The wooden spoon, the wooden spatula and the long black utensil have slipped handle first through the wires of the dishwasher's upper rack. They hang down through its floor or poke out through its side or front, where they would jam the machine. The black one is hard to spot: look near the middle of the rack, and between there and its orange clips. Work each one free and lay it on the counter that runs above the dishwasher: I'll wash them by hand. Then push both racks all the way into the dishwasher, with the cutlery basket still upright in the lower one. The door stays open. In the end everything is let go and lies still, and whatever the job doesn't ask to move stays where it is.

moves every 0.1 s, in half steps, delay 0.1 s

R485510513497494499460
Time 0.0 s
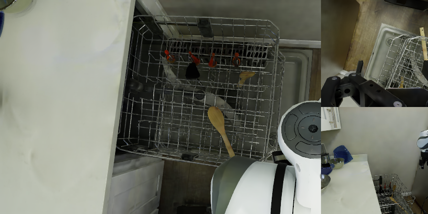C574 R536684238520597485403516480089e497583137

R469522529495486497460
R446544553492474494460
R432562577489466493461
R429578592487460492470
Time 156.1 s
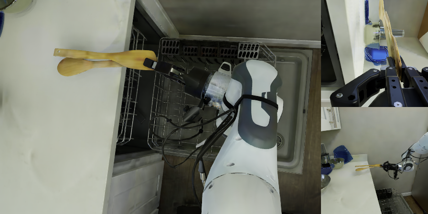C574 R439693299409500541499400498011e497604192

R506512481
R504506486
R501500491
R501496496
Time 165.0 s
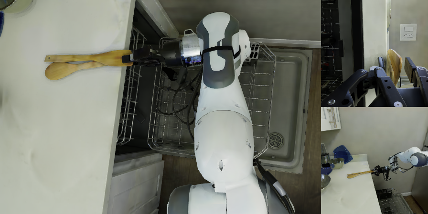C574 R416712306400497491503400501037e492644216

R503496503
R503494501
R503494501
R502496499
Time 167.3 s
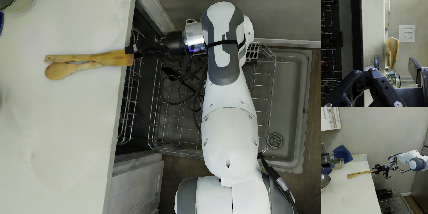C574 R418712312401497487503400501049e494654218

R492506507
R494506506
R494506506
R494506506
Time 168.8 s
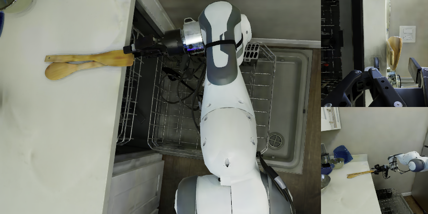C574 R417712312401497486503400501049e494656218

R508494453502514499500
R504490453502516499500
R500484456503516501500
R498482461503516501500
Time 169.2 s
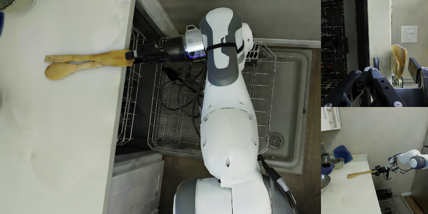C574 R418714308401497488502400502049e494650217

R497482465503516501500
R496484468503514501500
R498486475503514501500
R494488481503512501500
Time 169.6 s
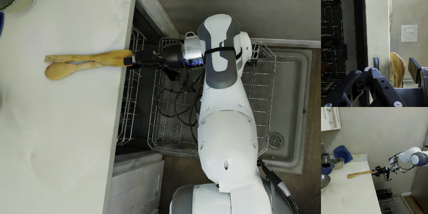C574 R416714304400498491502400502049e494643216

R491488486505510503500
R492488490505510503500
R496490493505510503500
R500490494504510501500
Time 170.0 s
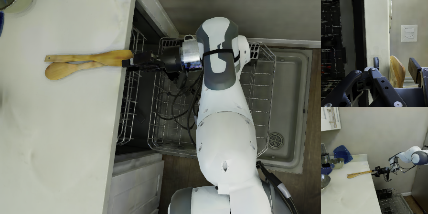C574 R415713303400497492503400502049e494641215

R502490493504510501500
R502488493504508501500
R503488495504508501500
R501492491503506501500
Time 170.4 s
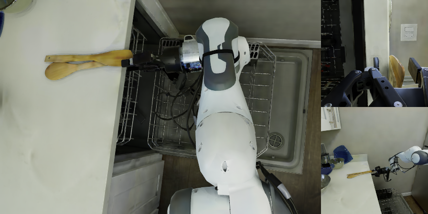C574 R415713303400497493503400501049e493640215

R501500489
R500508487
R501512489
R501510496
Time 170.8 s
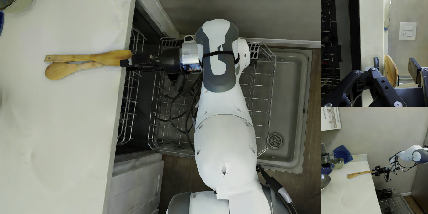C574 R415711303400497495503400499049e493637214

R502504499
hold
R499498504
R499500504
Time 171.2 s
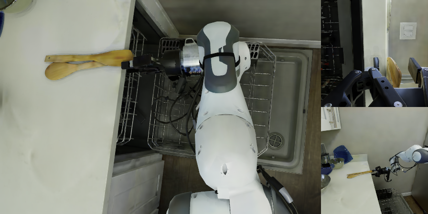C574 R415712301400497496503400500049e494637214

R499500504
R499500504
R499500504
R499500504
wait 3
R498504501
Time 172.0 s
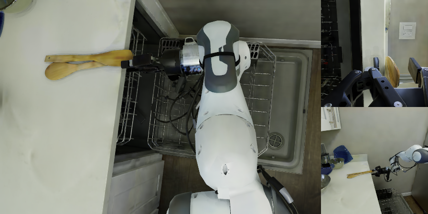C574 R415711302400497496503400500049e494637214

R500506500
R500506500497500499460
R500504500497500499460
R500502500497500499460
R500500500497500499463
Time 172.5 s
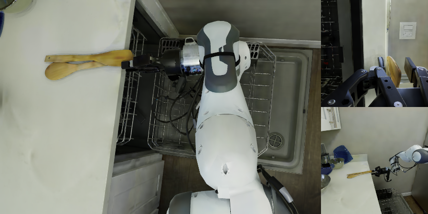C574 R415712302400497496503400500032e494637214

R498500501500500500473
R500500500500500500482
R500500500500500500491
R500500500500500500495
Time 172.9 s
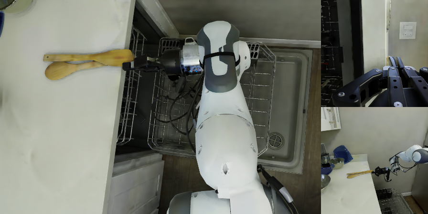C574 R415712302400497496503400500006e494637214

R500500500500500500495
R500500500500500500495
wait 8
R500486500
R502472499
R504456499496500501495
R505444496492500502495
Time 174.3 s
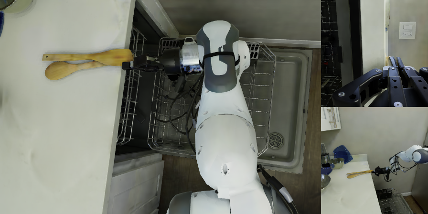C574 R415712302400497496503400500005e494637214

R507438496477500501495
R508438493465498501495
R510442491453498498495
R510448486449498498495
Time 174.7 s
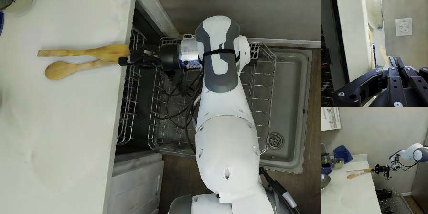C574 R415705304400495496504400509005e494635213

R512450484447496498495
R511452482445496499495
R511454482444496497495
R510456480444496497495
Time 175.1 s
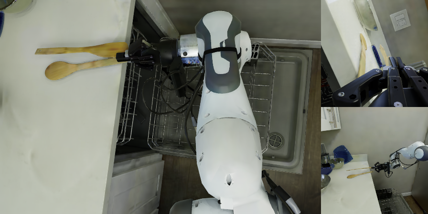C574 R416698305400495496503407538005e495632212

R510464480444496497495
R510470480444496497495
R509478482442496498495
R509482482442498498495
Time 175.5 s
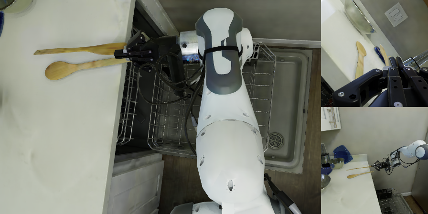C574 R416694306400495496502422562005e495629211

R508486485442498498495
R508486485444498497495
R508486487444498497495
R507486489444498497495
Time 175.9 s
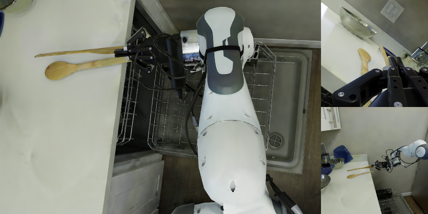C574 R417693306400494496500442582005e496629210

R508486491444498495495
R506488492444498495495
R506488494444498495495
R506488494444498495495
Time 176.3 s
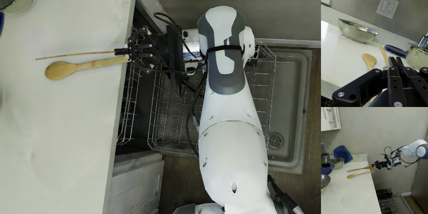C574 R418692307400494497499467594005e496629210

R507488496444498495495
R505490496444498497495
R506492498444498497495
R504494499444498497495
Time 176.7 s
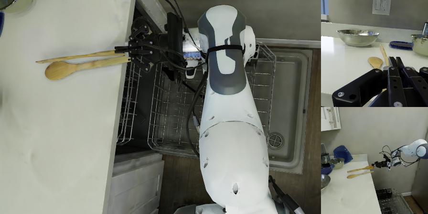C574 R418691308400494497498495600005e497628210

R504496501444498497495
R503498503444496497495
R504500505444496497495
R502502506444496497495
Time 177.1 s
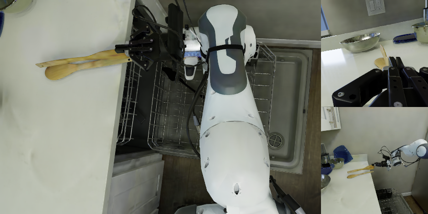C574 R418690308400494498497523597005e497628210

R502506508444496497495
R501510508444496497495
R502510508445496499495
R502510508445498499495
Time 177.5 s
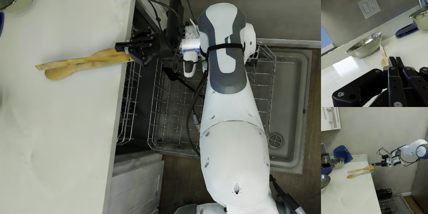C574 R418691310400495499496550587005e497629210

R502510508445498499495
R502510508445496499495
R501512508445496499495
R501514508445496499495
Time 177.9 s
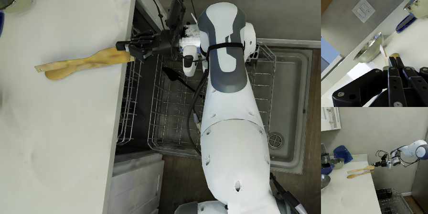C574 R418692311400494499496572569005e497630211

R501522508445496499495
R501528508445496499495
R501532508445496499495
R500534506445496499495
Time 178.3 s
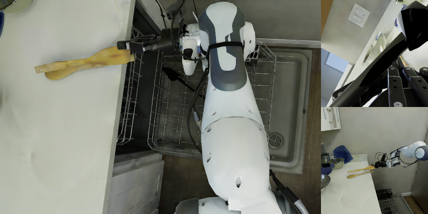C574 R418694313400495500495588546005e497633212

R500534506449496500495
R500530506456496500495
R500524506462498500495
R499522504464498499495
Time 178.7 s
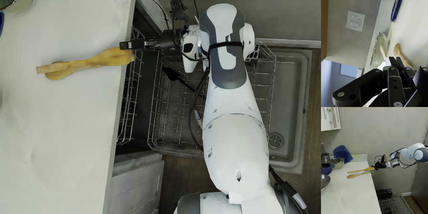C574 R418699314400494500495597522005e497637214

R499520504466498500495
R499520503468496500495
R499516503475496500495
R501512502483498499495
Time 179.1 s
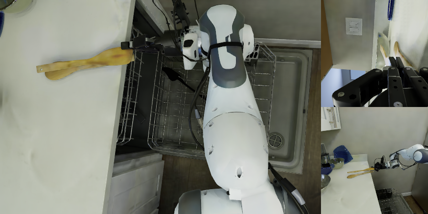C574 R418701314400494501494600507005e497639214

R500506500491498499495
hold
hold
hold
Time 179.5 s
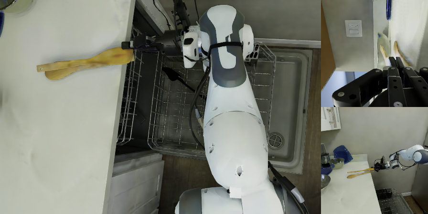C574 R418703315400494501494600500005e497640215

hold
hold
hold
hold
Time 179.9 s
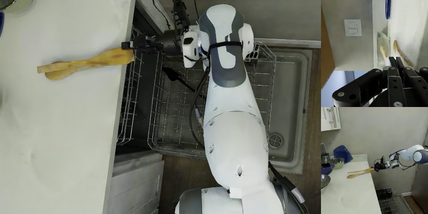C574 R418703315400495500495600499005e497640215

hold
R498510501
R496520501
R496528501
R494530502
R494526502
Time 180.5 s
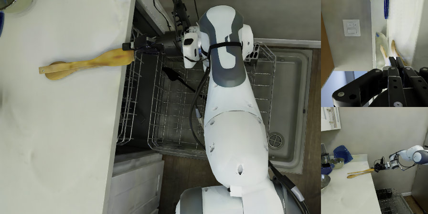C574 R417705315400495500495600499005e497642215

R495520504
R497518503
R497514503
R496514501
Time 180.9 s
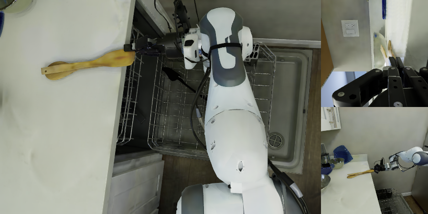C574 R417709315400495500495600498005e497645216

R496514501
R496514499
R496510499
R496506499
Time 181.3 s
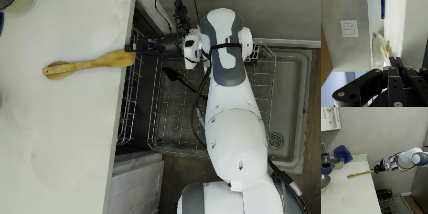C574 R417710315400495500495600498005e497646216

R496504499
hold
hold
R497502499
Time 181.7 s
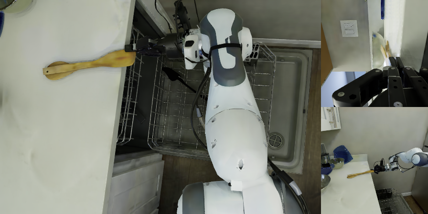C574 R417711315400495500495600498005e497646216

R497502499
hold
hold
hold
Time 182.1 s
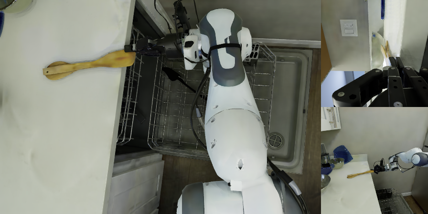C574 R417711315400495500495600500005e497646216

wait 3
R502504499501500496495
R503504501
R502506499
R500506500
R500506500
R500506500
R502506499499500496526
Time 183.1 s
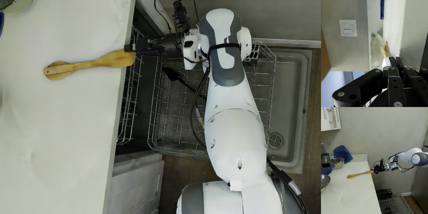C574 R417711315400495500495600500005e497646216

R501506497499500496526
R501506497499500496524
R501502497499498498515
R499500498499500498506
